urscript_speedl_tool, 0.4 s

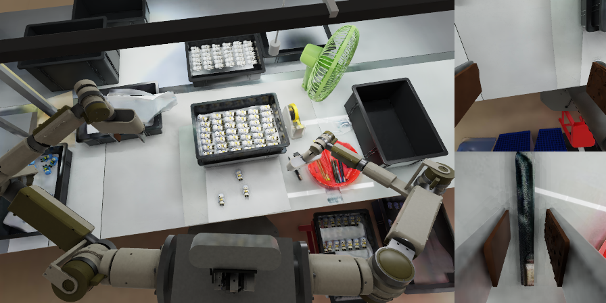R 339 1248 419, -3 100 8, 93 0 37, 27. L -361 817 389, 0 100 2, 100 0 -3, 84. Camera 1273, -1 93 38, 100 2 0

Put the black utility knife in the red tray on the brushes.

speedl(in_tool([-0.002, -0.001, 0.027, 0.00, 0.00, 0.00]), a=5) # right
rq_move(171) # right
speedl(in_tool([0.000, 0.000, 0.000, 0.00, 0.00, 0.00]), a=5) # left
rq_move(0) # left
